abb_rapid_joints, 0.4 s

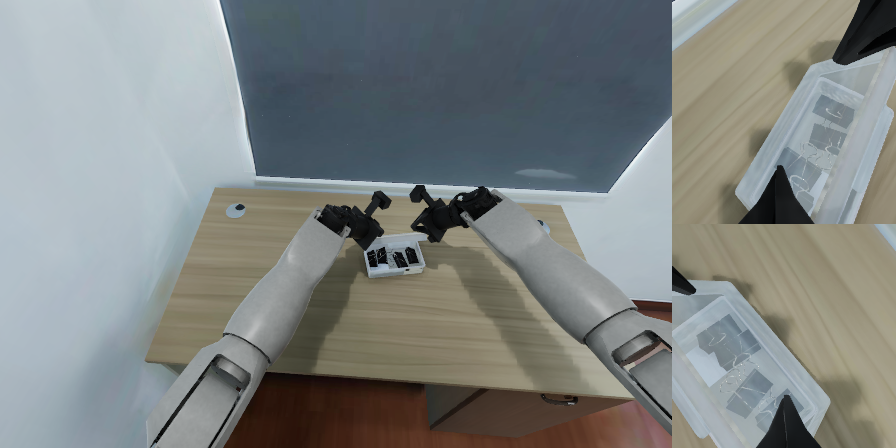R joints -36 -29 43 64 -10 -31 44, 729 -155 129, 35 51 -79, 83 -56 1, 0. L joints 29 9 -33 -65 -2 33 36, 716 -50 129, 42 -59 -68, -81 -58 0, 0. Torso joints -205. Base. Camera 158 62 841, 63 0 -77, 0 -100 0
T_ROB_R: MoveAbsJ [-36.2,-29.4,42.6,64.0,-9.9,-30.9,44.5], vmax, fine, tool0;
T_ROB_R: g_MoveTo 0.0;
T_ROB_L: MoveAbsJ [29.1,8.9,-33.1,-64.6,-1.9,32.9,35.9], vmax, fine, tool0;
T_ROB_L: g_MoveTo 0.0;
Set_torso [-205.0];
Set_base [0.0,0.0,0.0];

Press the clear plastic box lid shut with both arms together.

T_ROB_R: MoveAbsJ [-32.0,-30.2,42.6,65.4,-10.1,-29.6,42.5], vmax, fine, tool0;
T_ROB_L: MoveAbsJ [25.2,9.1,-33.3,-65.6,-2.1,31.3,34.2], vmax, fine, tool0;
Set_base [-0.2,0.0,0.0];
